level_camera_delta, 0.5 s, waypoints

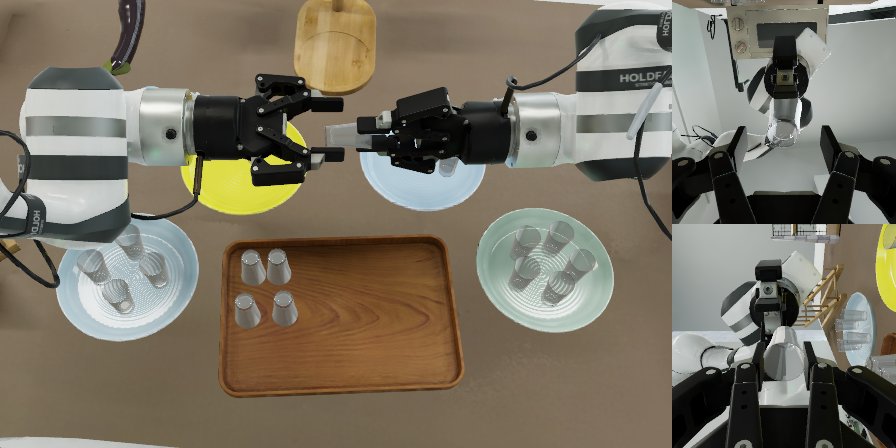R 51 654 484, -100 0 -4, 0 100 -1, 33. L 18 640 482, 100 0 1, -1 -3 100, 68. Camera 850, 2 87 49, 100 -2 0

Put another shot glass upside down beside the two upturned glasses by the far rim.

R500502505502502501467 L502515506497499499501
